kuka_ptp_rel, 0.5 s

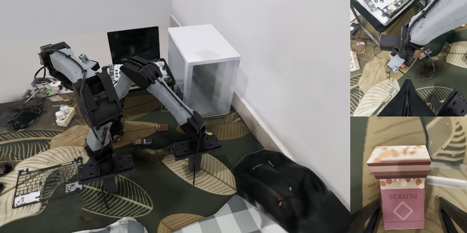R joints 42 143 84 -21 -13 -55, 306 148 25, -2 28 -96, 99 15 2, 79. L joints 24 64 66 -78 32 65, 219 185 372, 40 -41 -82, -70 -71 1, 0. Camera -610 113 942, 70 -23 -67, -30 -95 1

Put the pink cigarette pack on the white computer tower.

R: PTP_REL {A1 0.05, A2 0.47, A3 -0.26, A4 0.87, A5 0.17, A6 -0.09}
R: GRIP(78.6)
